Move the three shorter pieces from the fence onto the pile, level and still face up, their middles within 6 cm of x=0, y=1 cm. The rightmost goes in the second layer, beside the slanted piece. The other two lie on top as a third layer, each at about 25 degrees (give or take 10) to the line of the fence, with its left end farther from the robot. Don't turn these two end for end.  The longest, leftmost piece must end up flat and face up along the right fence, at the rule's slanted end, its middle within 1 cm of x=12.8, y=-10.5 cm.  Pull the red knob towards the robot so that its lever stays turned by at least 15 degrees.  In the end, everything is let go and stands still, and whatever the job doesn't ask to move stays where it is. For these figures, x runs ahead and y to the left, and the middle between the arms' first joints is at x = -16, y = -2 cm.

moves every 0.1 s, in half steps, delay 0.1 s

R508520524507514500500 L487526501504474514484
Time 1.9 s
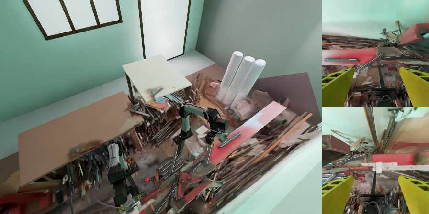C549 R451757287529587460416502445094 L602761388526587458416499446094

R517540546517530501500 L471550502507446526484
R527568580529550501500 L458574505509418541491
R529578600533568500500 L454584510511398547500
R526586609537584503500 L456586516512386549500
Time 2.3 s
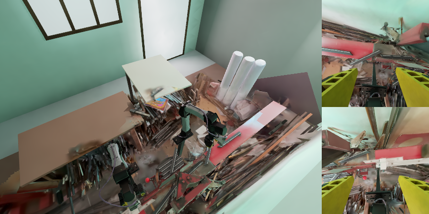C549 R456765294524591466411506454094 L596768386521592466429491430078

R521588609540594503500 L453590515516380551500
R518590607540598503500 L450590515516378551500
R514590609541600505500 L447590514517376553500
R517588610539600506500 L445588513516380551500
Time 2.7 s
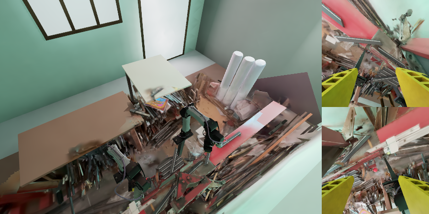C549 R463781313512597480401510490094 L586782386510598484478486403078

R521586609539598506500 L443586507514382553500
R521572593534586505500 L445586495512398545500
R519560575530574502500 L447584486510412539500
R512534545518552503500 L455584477505436527500
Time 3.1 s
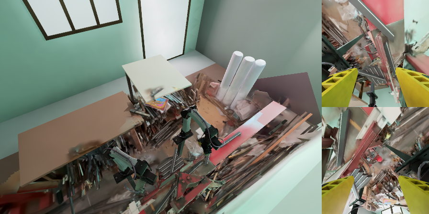C549 R467794329503600495405505530094 L578796385493600493532496405078

R504516526511534503500 L460582471503454519500
R497504514507518503500 L468582464500472512500
R490504511505510504500 L472584459500482507500
R488504510504506507500 L476578461499488503500
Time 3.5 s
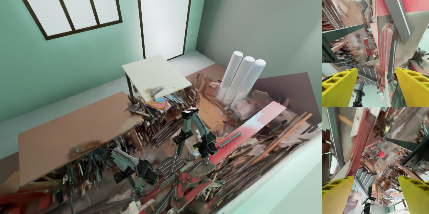C549 R469797332505600499411505546094 L572809381485599494550502414078

R486504511504504507500 L480570465498490501500
R486502511504502507500 L488542477498490501500
R486502509504500507500 L494520487498492501500
R488502507503498505500 L497506495501494502500
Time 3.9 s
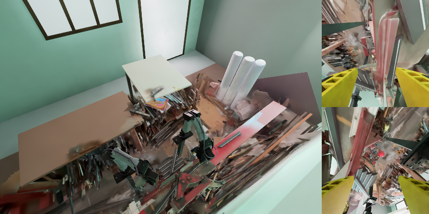C549 R469797333504600499412504548094 L569819376486599492552501415078

R492502505 L493504504505496504500
R495500503 L491504508506496506500
L490504511506496506500
L490502511506498506500
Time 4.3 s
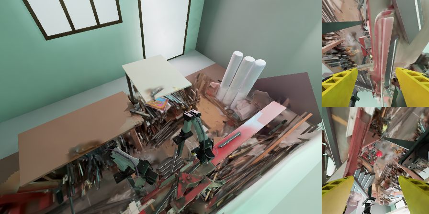C549 R468797334502600501412501548094 L570820374486599490554499416078

L492502510505498504500
L492502510505500504500
L495500508
L497500507
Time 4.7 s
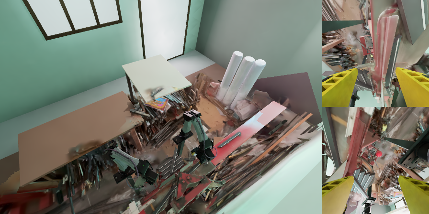C549 R467797334502600501412501548094 L569820375485598491555501416078

hold
hold
hold
hold
